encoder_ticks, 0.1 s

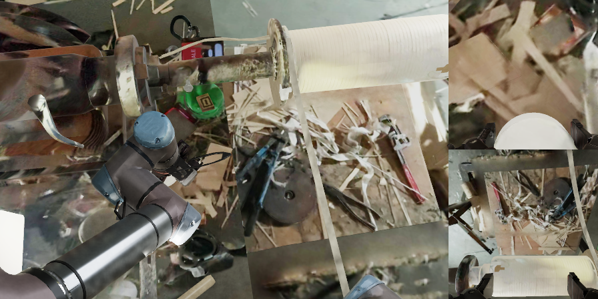R joints 44 -128 110 -94 -70 -41, 372 -463 442, 50 -1 -87, 2 100 0, 88. L joints 44 -64 110 -136 -90 -87, 484 97 10, 0 1 -100, -68 74 1, 88. Camera 123 -5 1153, 34 -4 -94, -11 -99 0
2547,596,3296,977,1256,1586,88,2554,1321,3302,502,1019,1053,88

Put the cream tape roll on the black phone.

2547,596,3296,977,1256,1586,88,2553,1295,3293,536,1021,1053,48
